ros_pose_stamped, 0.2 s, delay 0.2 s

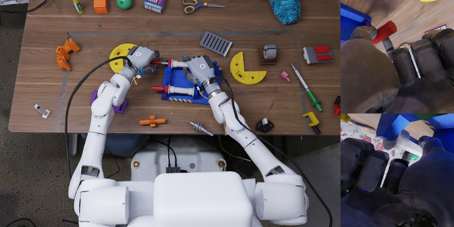R 569 -20 69, 52 30 -80, -85 4 -53, 19, tips -55 -154 228, -54 -180 228, -25 -142 130, -7 -150 124, 12 -154 121. L 581 96 70, 27 -29 -92, 95 -10 30, 15, tips -50 153 224, -52 177 225, -20 146 129, -1 148 123, 18 153 118. Camera -14 54 1279, 29 -1 -96, -2 -100 0
right_pose: {position: {x: 0.5687, y: -0.0200, z: 0.0695}, orientation: {x: -0.689, y: 0.654, z: -0.090, w: 0.301}}
right_gripper: {position: 0.0192}
right_thumb: {thumb_x: -0.0545, thumb_y: -0.1541, thumb_z: 0.2276}
right_index: {index_x: -0.0535, index_y: -0.1804, index_z: 0.2277}
right_middle: {middle_x: -0.0253, middle_y: -0.1419, middle_z: 0.1305}
right_ring: {ring_x: -0.0070, ring_y: -0.1505, ring_z: 0.1236}
right_little: {little_x: 0.0122, little_y: -0.1545, little_z: 0.1209}
left_pose: {position: {x: 0.5813, y: 0.0959, z: 0.0695}, orientation: {x: 0.740, y: 0.642, z: 0.005, w: 0.201}}
left_gripper: {position: 0.0149}
left_thumb: {thumb_x: -0.0497, thumb_y: 0.1532, thumb_z: 0.2239}
left_index: {index_x: -0.0516, index_y: 0.1774, index_z: 0.2253}
left_middle: {middle_x: -0.0204, middle_y: 0.1456, middle_z: 0.1291}
left_ring: {ring_x: -0.0010, ring_y: 0.1485, ring_z: 0.1233}
left_little: {little_x: 0.0181, little_y: 0.1532, little_z: 0.1184}

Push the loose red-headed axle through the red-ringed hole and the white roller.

right_pose: {position: {x: 0.5659, y: -0.0158, z: 0.0685}, orientation: {x: -0.691, y: 0.652, z: -0.087, w: 0.301}}
right_gripper: {position: 0.0000}
right_thumb: {thumb_x: -0.0545, thumb_y: -0.1540, thumb_z: 0.2277}
left_pose: {position: {x: 0.5786, y: 0.0925, z: 0.0695}, orientation: {x: 0.741, y: 0.641, z: 0.003, w: 0.201}}
left_gripper: {position: 0.0000}
left_thumb: {thumb_x: -0.0497, thumb_y: 0.1531, thumb_z: 0.2240}
left_index: {index_x: -0.0515, index_y: 0.1773, index_z: 0.2253}
